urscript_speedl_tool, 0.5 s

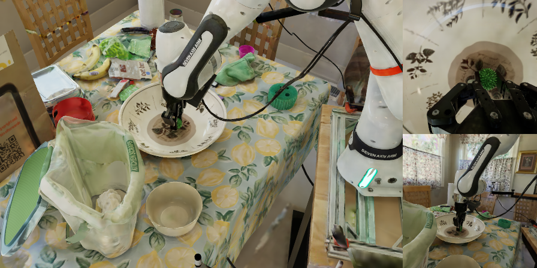R -70 939 949, 0 100 0, -39 0 -92, 32. Camera 977, 1 72 69, 100 -1 0

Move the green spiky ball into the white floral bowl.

speedl(in_tool([-0.003, -0.001, 0.003, 0.00, 0.00, 0.00]), a=5)
rq_move(236)
